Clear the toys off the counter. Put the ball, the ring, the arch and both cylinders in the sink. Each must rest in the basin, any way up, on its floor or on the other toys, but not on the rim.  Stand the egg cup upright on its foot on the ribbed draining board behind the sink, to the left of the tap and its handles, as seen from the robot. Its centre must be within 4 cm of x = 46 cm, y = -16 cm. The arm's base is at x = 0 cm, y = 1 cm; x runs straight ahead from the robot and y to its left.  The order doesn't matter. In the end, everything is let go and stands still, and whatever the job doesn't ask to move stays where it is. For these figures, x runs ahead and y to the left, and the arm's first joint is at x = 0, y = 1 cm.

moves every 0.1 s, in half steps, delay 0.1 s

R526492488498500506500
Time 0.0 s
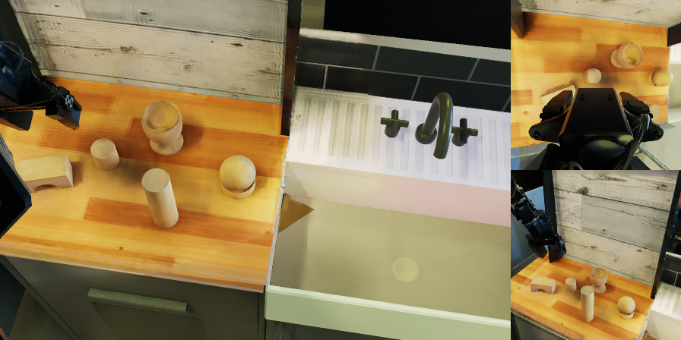C560 R448638346535591521407532516056

R556490475492502510500
R548490479494506506500
R551494482492506510500
R552498472488500517500
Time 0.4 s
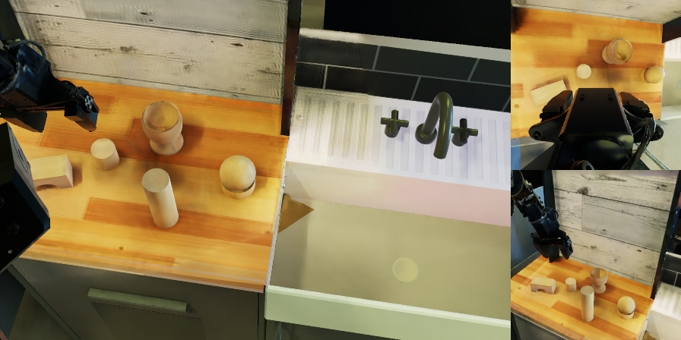C560 R453635343531593518405528514056

R560496468487502519500
R563492472489504519500
R560494475489504519500
R556498473490504517500
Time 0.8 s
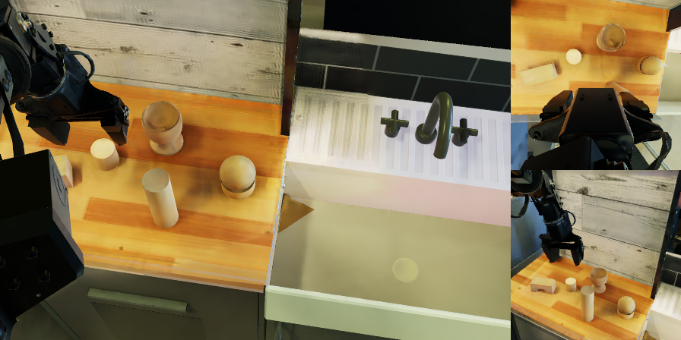C560 R462633338517598511402516508056

R556508475490502516500
R554514475488502515500
R546528478489504513500
R536536481490504509500
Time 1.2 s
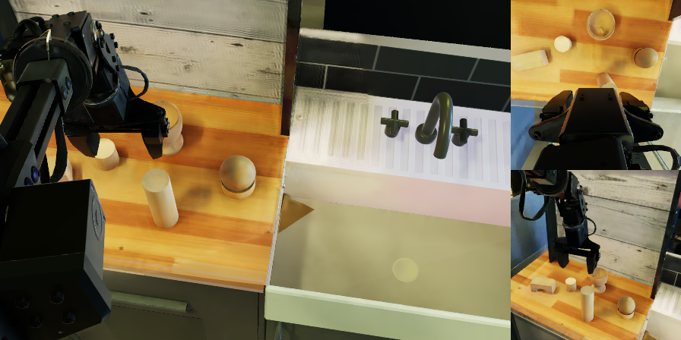C560 R470633334506600506400506504056

R527538484492504506500
R519532488492504504500
R512530489492504504500
R509528493493502502500
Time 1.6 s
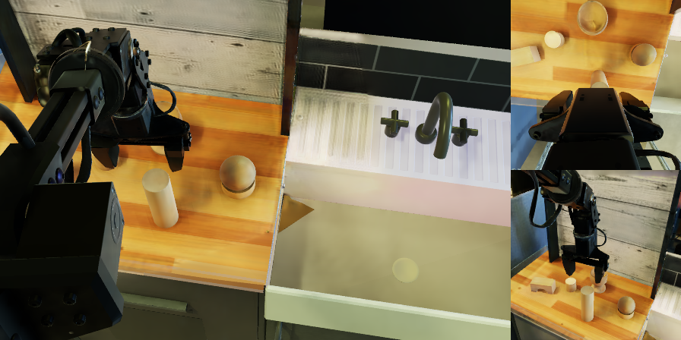C560 R473637333502600505400502505056

R507528492494502500500
R505528491
R507528492
R507526492
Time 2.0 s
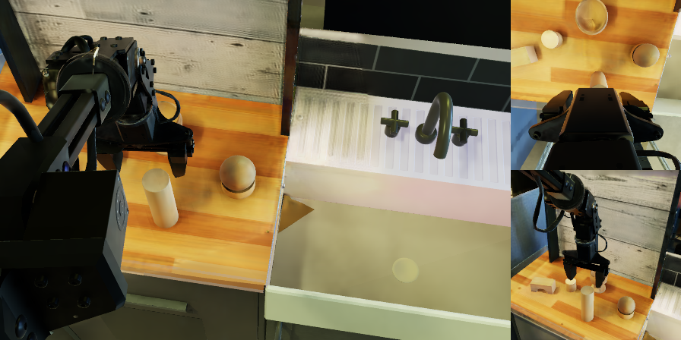C560 R474640333502600504400502504056

R505520491
R505516491
R505512491
R505512491
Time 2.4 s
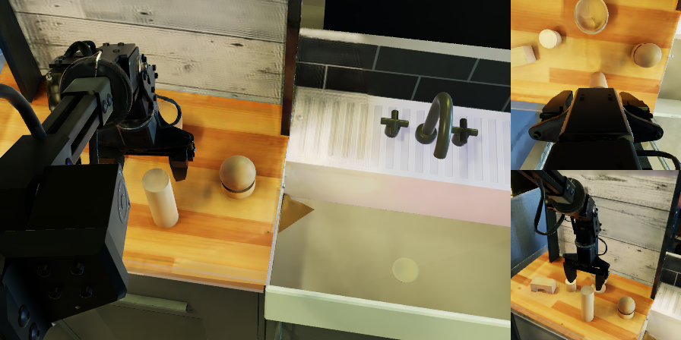C560 R474641333502600504400502504056

R507512492
R505512493
R506508496
R503504497
hold
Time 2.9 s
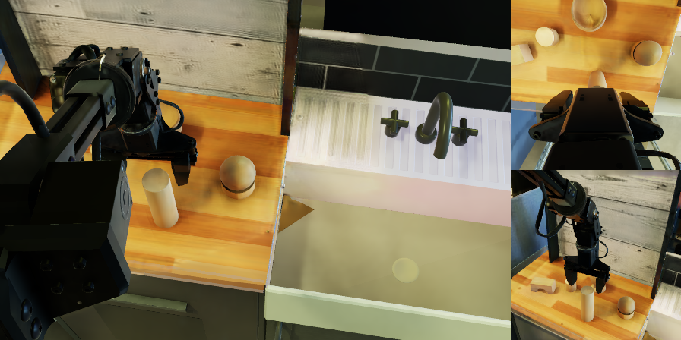C560 R474643332502600502400502505056

hold
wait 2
R501508503
R501518503
R502526501
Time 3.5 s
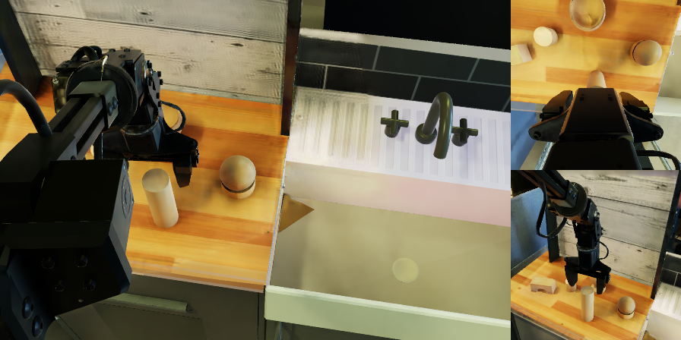C560 R475644332502600502400502506056

R501526498
R501524498
R501520498
R498518499
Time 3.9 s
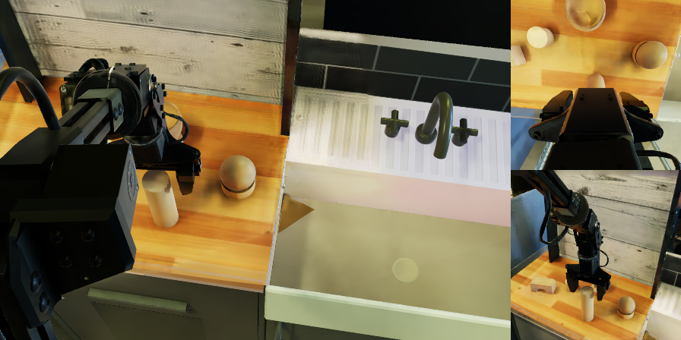C560 R475648332502600502400502506056

R500514500
R498516499
R498516499
R501512498
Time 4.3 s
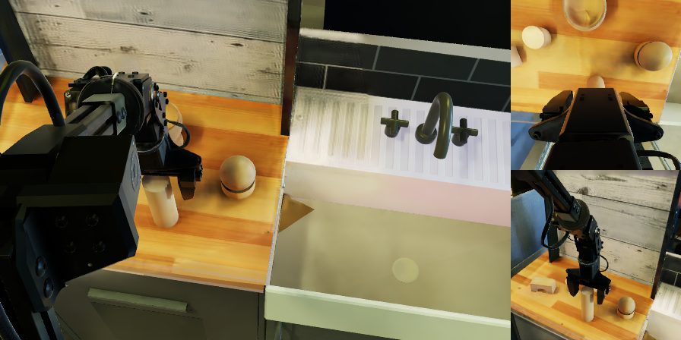C560 R475652333502600502400502506056

R500506500499500502462
R497502501500500500462
R500502500500500500474
R500500500500500500490
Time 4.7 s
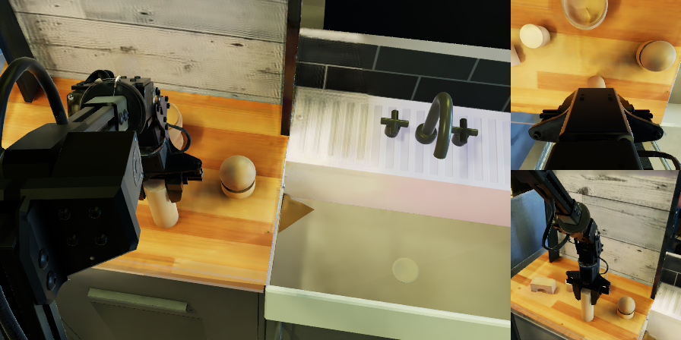C560 R475653332502600501400501505029

R500500500500500500490
R499500502502500501490
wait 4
R501462515508500501490
R503424527515500501490
R526422516511500500490
R545432503507502498490
R562456492
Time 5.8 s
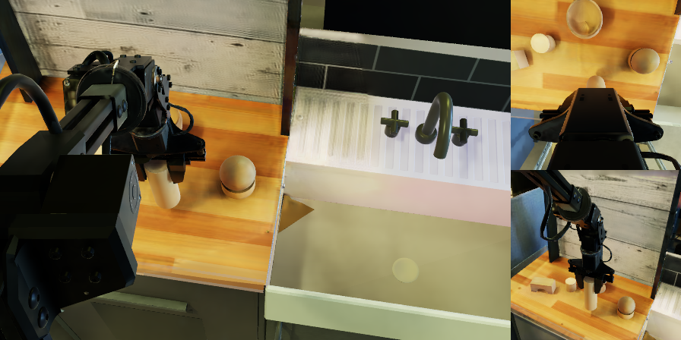C560 R477644334501600506400501504029

R569470491
R574486490499506497490
R574498490498506499490
R573508492498504499490
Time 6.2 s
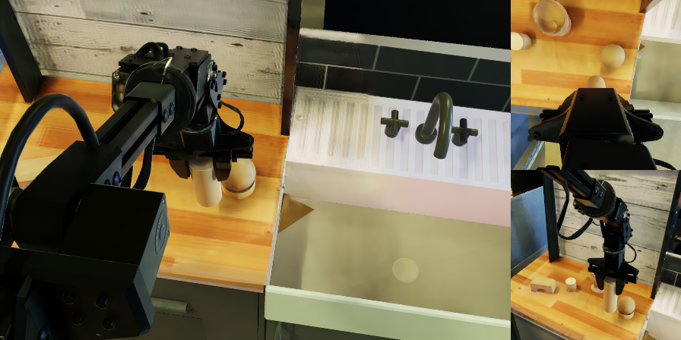C560 R490640332503600507400502505029

R575516491496506499490
R575524493496506501490
R575528493496506501490
R551518495496506501490
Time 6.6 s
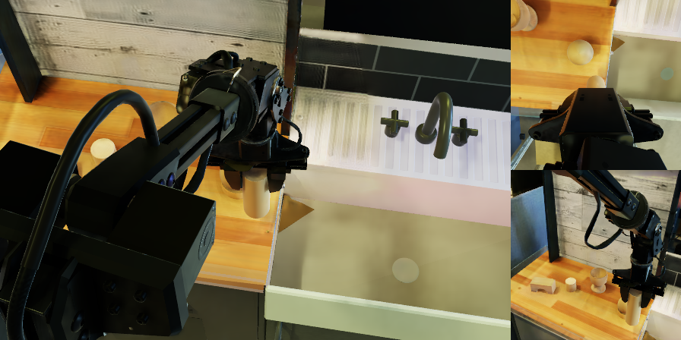C560 R503643330503600504400502506029

R552516497
R564518499501502498490
R552514497
R557518495
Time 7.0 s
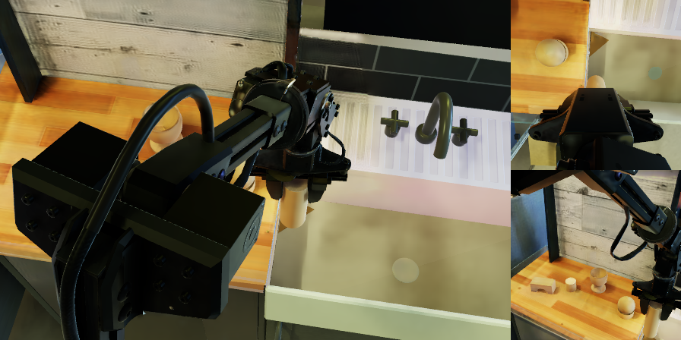C560 R513647329503600502400502509029

R566518500500504500490
R558516499
R560520492
R565522491
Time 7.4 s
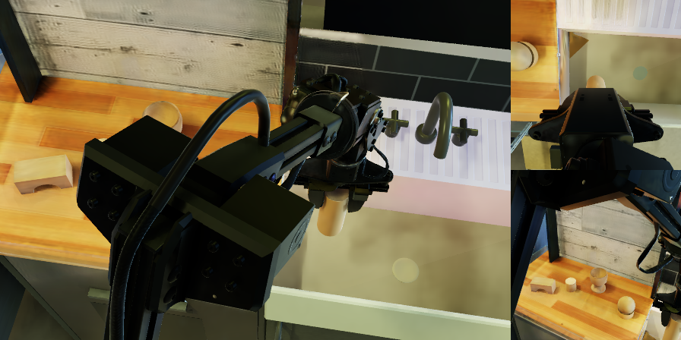C560 R524652328503600502401503510029

R560520494500504500490
R562522488498506499490
R567524486
R564520487
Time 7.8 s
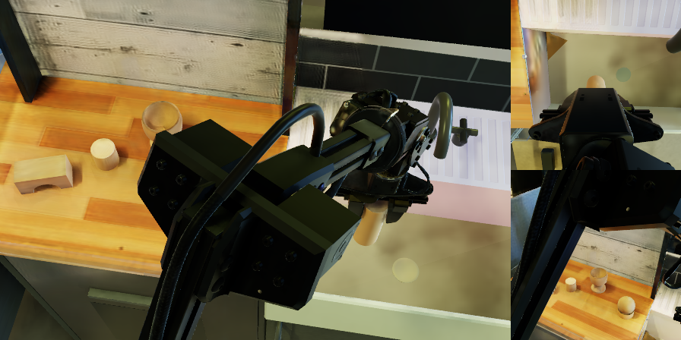C560 R535656327503600503401503511029

R564522482500506500490
R568524482
R560526481
R561528479497504501490
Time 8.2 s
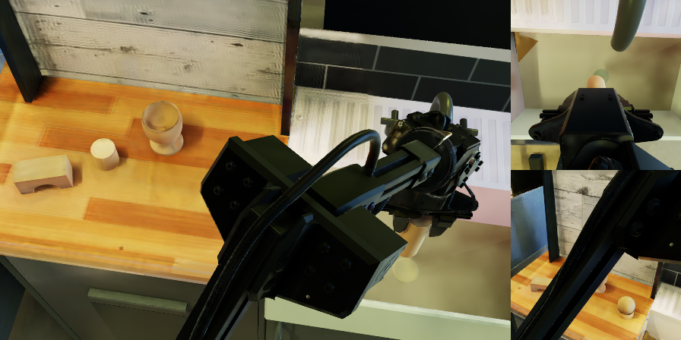C560 R547660325505600504401504513029

R561532477
R549528481
R536530481
R528530487
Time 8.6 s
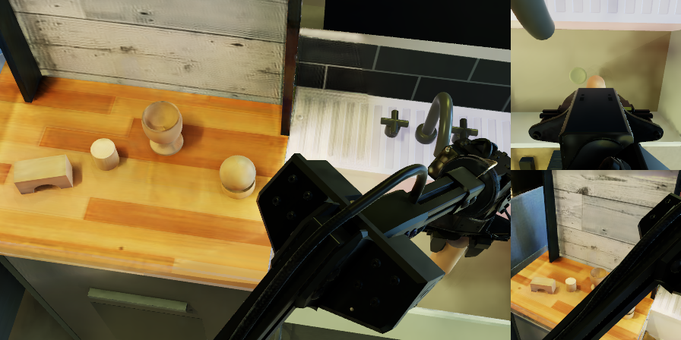C560 R557666322504600503401504515029

R526528492
R522520493
R514518496
R506516500
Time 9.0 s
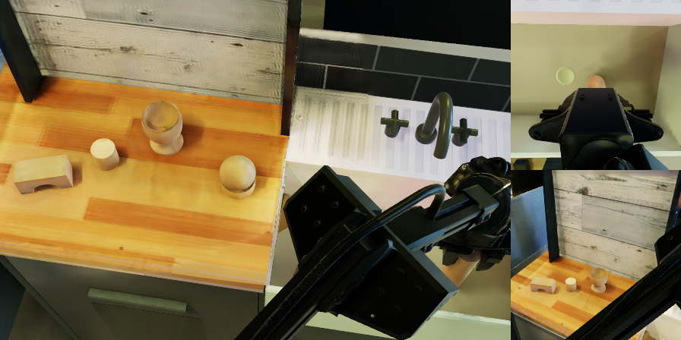C560 R561672320504600503401503515029

R504514499
R502512501
R503506503
R500502500498500499520
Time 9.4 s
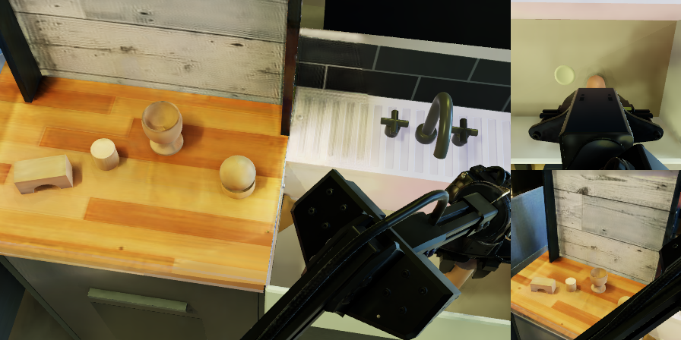C560 R561675319502600501401502515029

R497500497497500501520
R493502495499500502514
hold
hold
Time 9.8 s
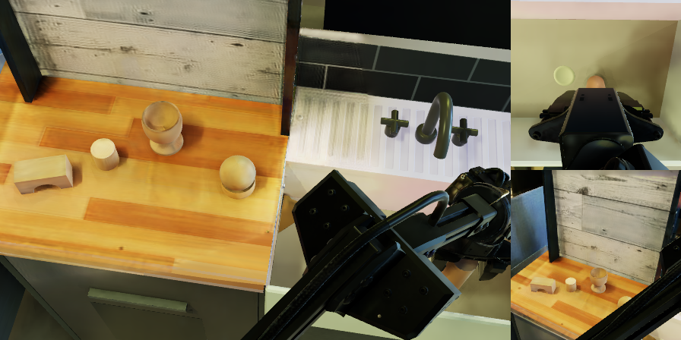C560 R561676319502600501401502515047

hold
hold
R505462504501500498500
R508426507501500496500
R491412520504498495500
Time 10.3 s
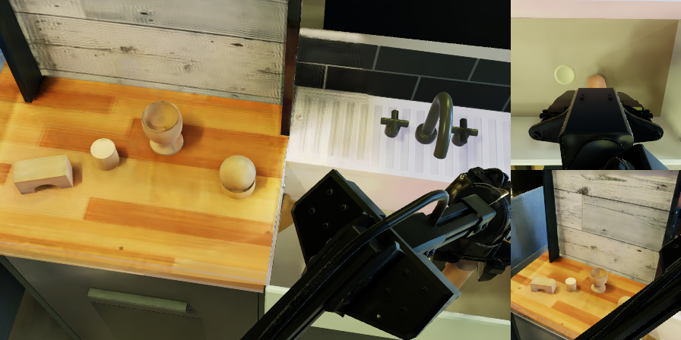C560 R561673319502600502401502515047

R470414532
R446436534500502500500
R433452538500508500500
R434466536500506500500
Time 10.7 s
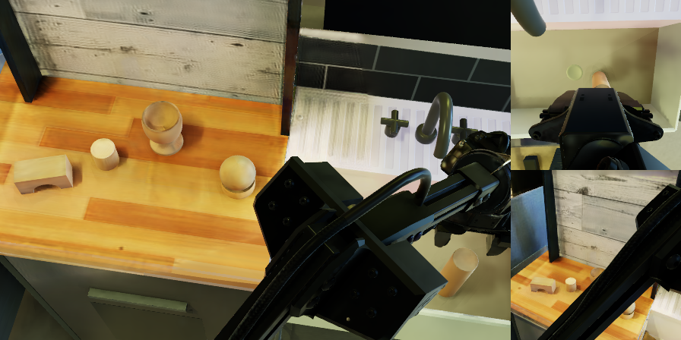C560 R557659321505600503402504519047

R433472533500508500510
R427476531502514501510
R432478529502512501506
R432480531500512500500
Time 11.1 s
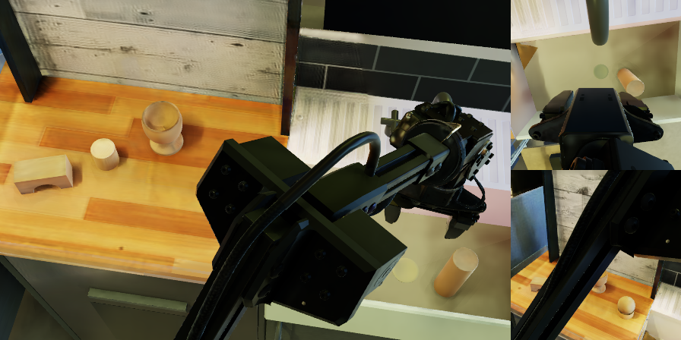C560 R544655325503600502404502529055

R425480531501516498500
R436484526503510499500
R431484526502510501500
R427484525502518501500
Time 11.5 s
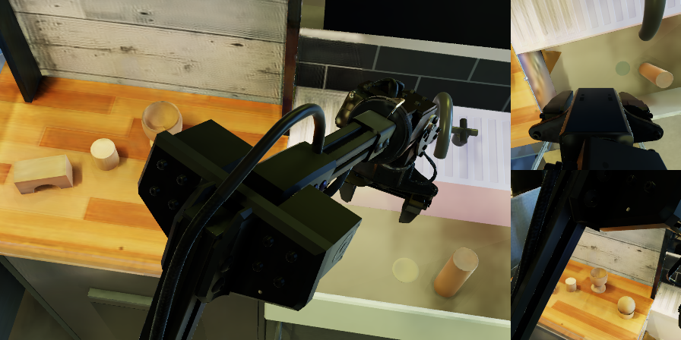C560 R533652329503600502409502541055

R441486522500510500500
R438486525503510499500
R426486523502518501500
R442488520500510500500
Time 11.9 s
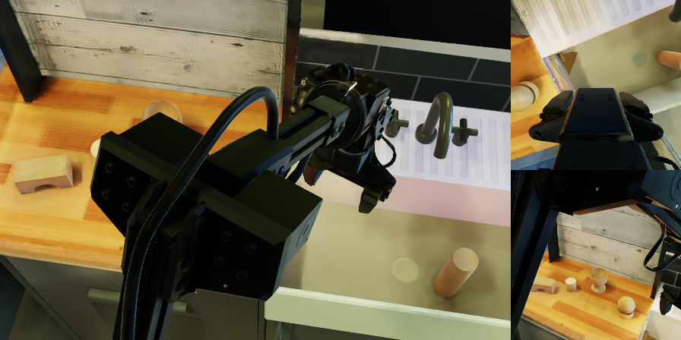C560 R522650332502600502415501553055

R439488521500510500500
R427488519502520501500
R444490514502510501500
R440488519502508501500
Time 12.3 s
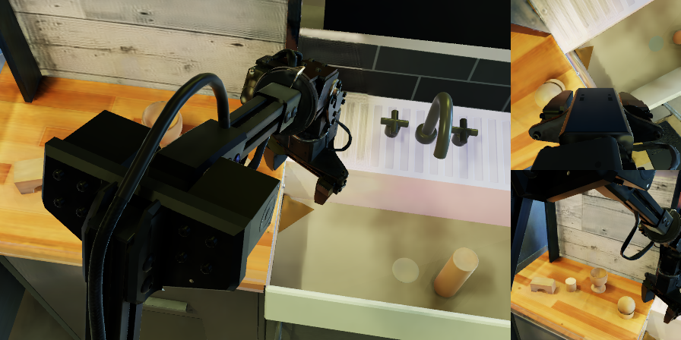C560 R512649335502600502423501563055

R430488518500518500500
R417486519500520500500
R412488520502518501500
R414486522502516501500
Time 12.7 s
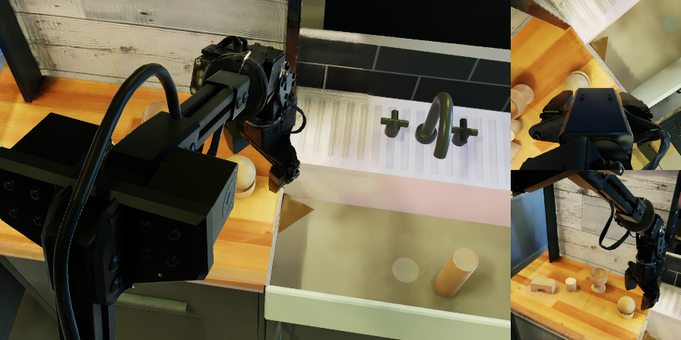C560 R501647338502600503434499575055

R415484525502518501500
R414482527504518501500
R412482526504516501500
R412486526504516501500
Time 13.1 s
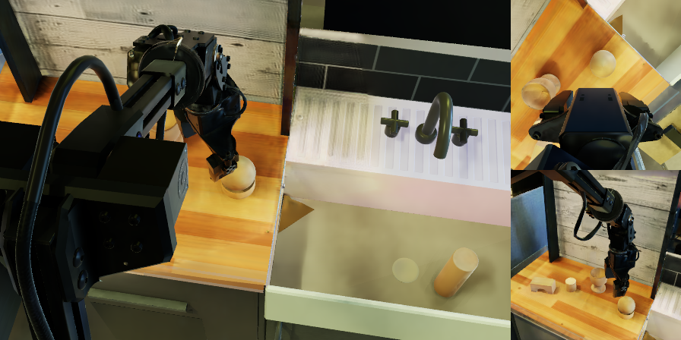C560 R487645341501600503448498586055

R410494519501516503500
R410500515499516502500
R409504510497514501500
R437504505
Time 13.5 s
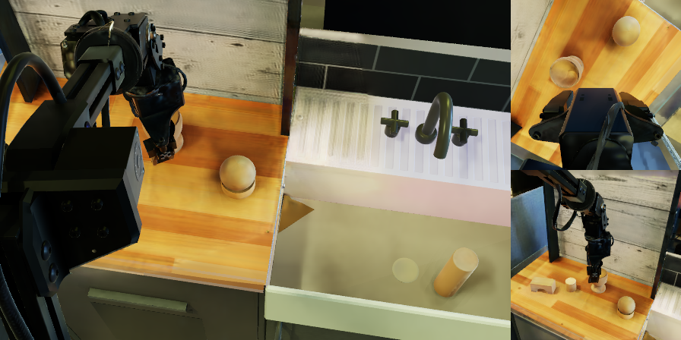C560 R472643345500600506463495593055

R439508504496506501500
R428508506496516501500
R441506504497508501500
R434506502497504501500
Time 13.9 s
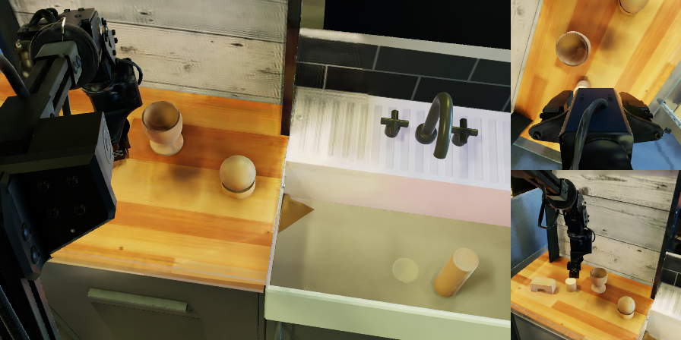C560 R461645346499600504472496596055

R425506503500512500500
R437504503
R433512497498502499500
R431516497498508499500
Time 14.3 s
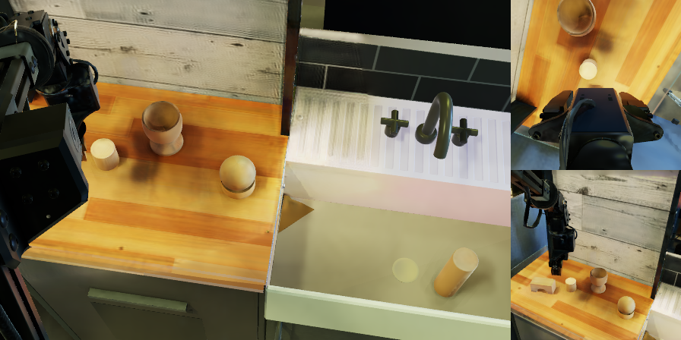C560 R451646347499600503479496598055

R440514496498504499500
R449522495497500501500
R461524497
R467528497
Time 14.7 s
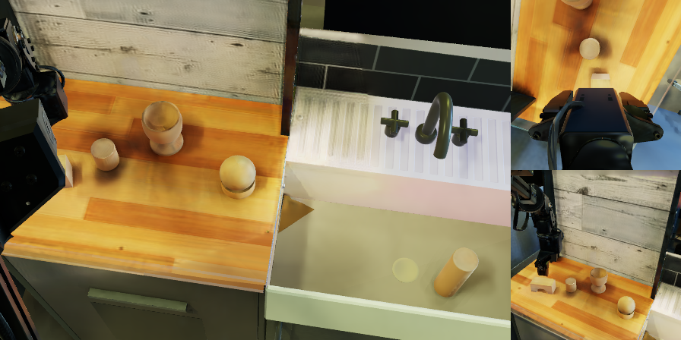C560 R443650346499600501483498599055

R471522498498500499500
R477518498
R485516499
R488516498
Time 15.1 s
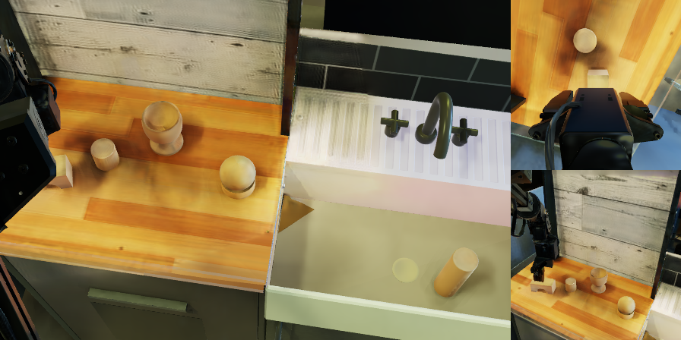C560 R440654346499600499484501599055

R490516499
R491516497
R491514497
R491510497
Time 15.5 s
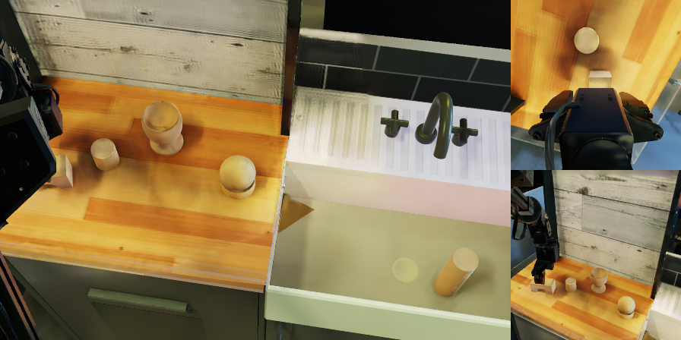C560 R440657346499600500484500599055

R491504497
R490502499
R490502499
R490502499
R489500496
R492500497
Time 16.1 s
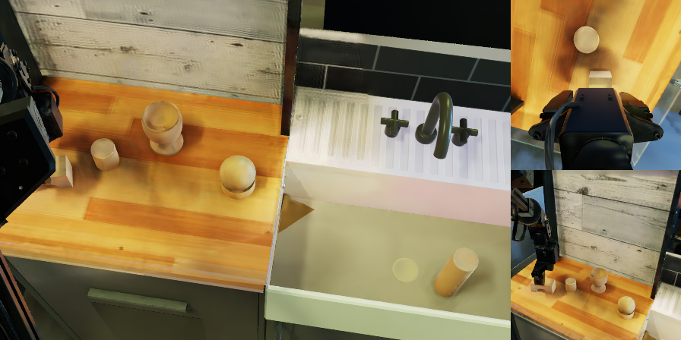C560 R440657346499600500484500599055

R496500501
hold
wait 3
R498514495
R498522493
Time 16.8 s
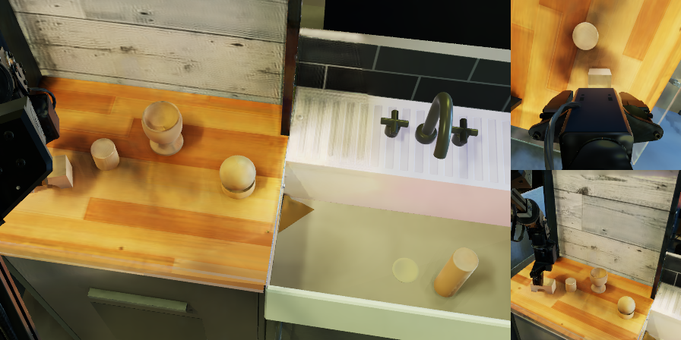C560 R439658346499600500483500599055

R498518493
R500520494
R501518498
R501518498
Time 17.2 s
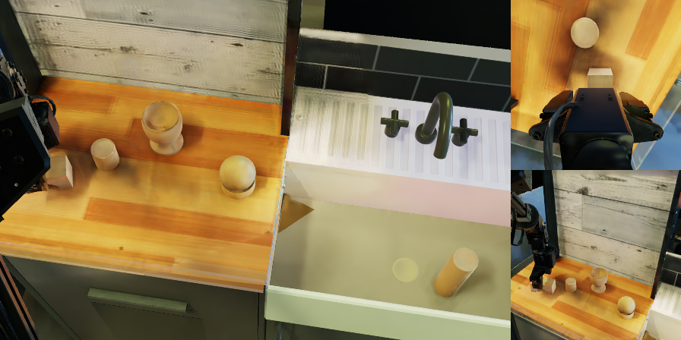C560 R438661345499600501483499599055

R500516500
R500510500
R500510500
R500512500
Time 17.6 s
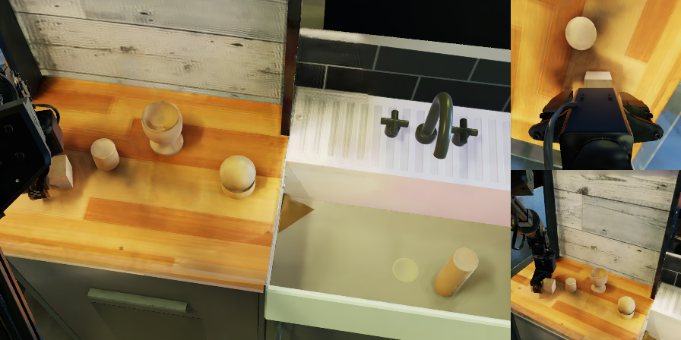C560 R438664345499600500483500599055

R500510500
R499504502500500500462
R499500502500500500462
R499498502500500500474
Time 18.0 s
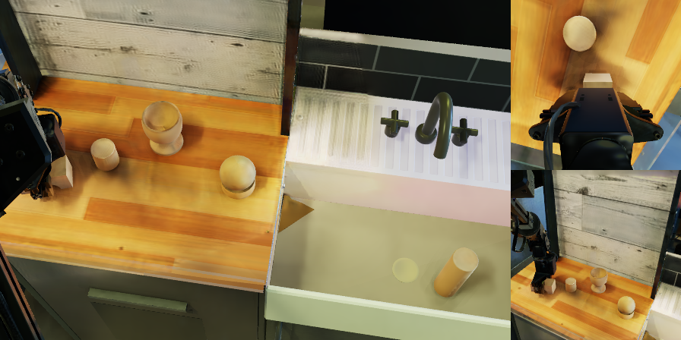C560 R438666345500600500483500599036

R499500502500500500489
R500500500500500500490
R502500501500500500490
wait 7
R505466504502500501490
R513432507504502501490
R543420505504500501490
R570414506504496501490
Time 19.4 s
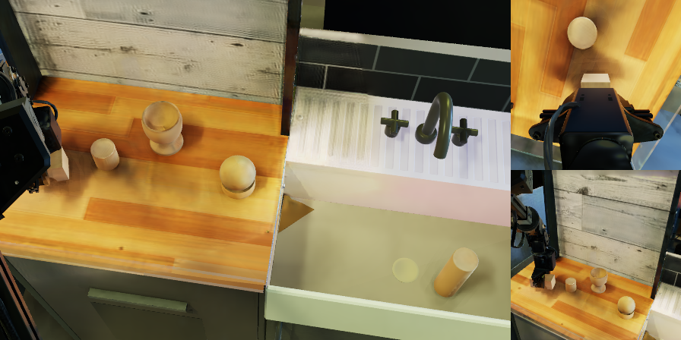C560 R438660345499600501482499598029

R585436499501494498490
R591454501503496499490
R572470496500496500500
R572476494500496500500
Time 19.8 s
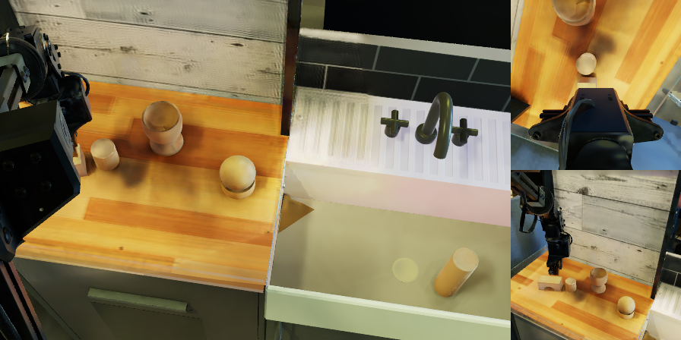C560 R451649345499600503475497597019

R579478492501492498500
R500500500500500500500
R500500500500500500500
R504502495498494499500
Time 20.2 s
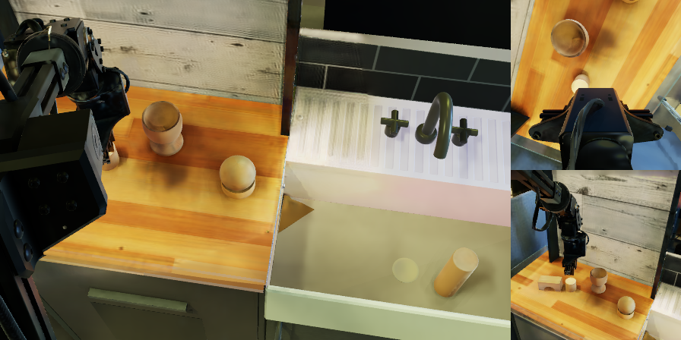C560 R459646345499600503472497596018

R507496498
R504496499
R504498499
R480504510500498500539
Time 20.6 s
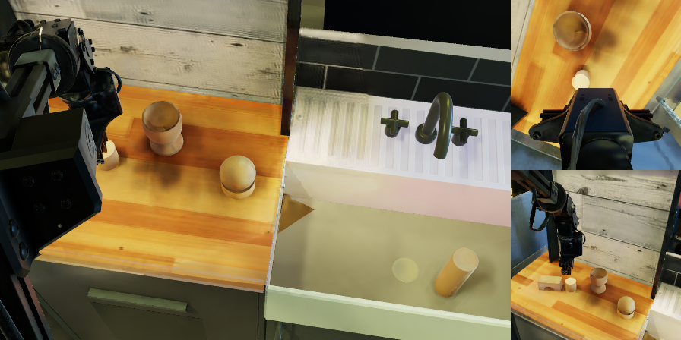C560 R458646345499600503470497595018

R450510520500498500539
R436514524500506500526
R431516516498510499507
R447512506497506501500
